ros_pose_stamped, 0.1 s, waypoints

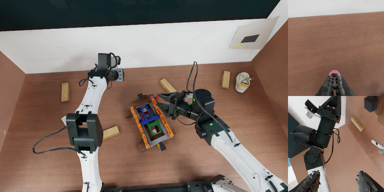R 355 -43 281, 57 76 -30, -53 6 -85, 40. L 595 142 158, 57 -33 -75, -22 -94 24, 5. Camera 57 43 865, 48 -3 -88, -7 -100 -1
right_pose: {position: {x: 0.3547, y: -0.0428, z: 0.2814}, orientation: {x: -0.683, y: 0.428, z: -0.048, w: 0.590}}
right_gripper: {position: 0.0398}
left_pose: {position: {x: 0.5947, y: 0.1419, z: 0.1576}, orientation: {x: 0.934, y: -0.067, z: 0.316, w: 0.153}}
left_gripper: {position: 0.0053}

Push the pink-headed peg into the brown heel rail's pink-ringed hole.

right_pose: {position: {x: 0.3590, y: -0.0411, z: 0.2963}, orientation: {x: -0.676, y: 0.426, z: -0.055, w: 0.599}}
right_gripper: {position: 0.0400}
left_pose: {position: {x: 0.5398, y: 0.0867, z: 0.2087}, orientation: {x: 0.898, y: 0.119, z: 0.264, w: 0.332}}
left_gripper: {position: 0.0000}
